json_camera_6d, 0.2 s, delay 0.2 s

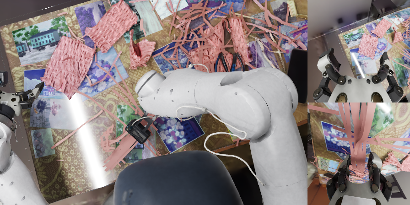R 11 12 1175, 0 15 99, -75 -65 10, 54. L -372 -62 1059, 10 -74 66, 99 11 -2, 121. Camera 1251, 0 -15 -99
{"right": {"position": [0.011, 0.012, 1.175], "rotation": [-0.658, 0.744, -0.116, -0.753, -0.651, 0.099], "gripper": 0.054}, "left": {"position": [-0.372, -0.062, 1.059], "rotation": [0.054, -0.661, -0.748, 0.994, 0.109, -0.024], "gripper": 0.121}}

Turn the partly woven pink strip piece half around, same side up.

{"right": {"position": [-0.018, -0.013, 1.181], "rotation": [-0.176, 0.973, -0.152, -0.984, -0.173, 0.032], "gripper": 0.014}, "left": {"position": [-0.372, -0.062, 1.059], "rotation": [0.054, -0.661, -0.748, 0.994, 0.109, -0.024], "gripper": 0.121}}
